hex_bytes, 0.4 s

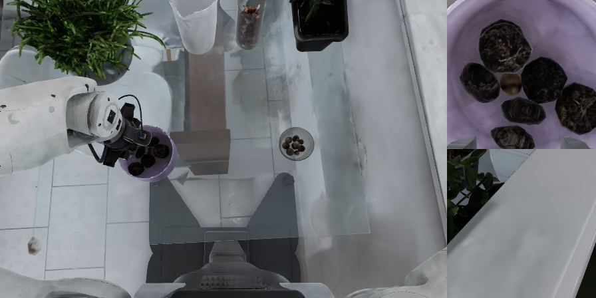R 514 446 404, -41 56 72, 87 -1 49, 79. L -234 705 177, 3 100 0, -26 1 -96, 40. Camera 855, 0 97 22, 100 0 0

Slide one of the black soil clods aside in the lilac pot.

80080080080080080000087979197A7FDA12810579
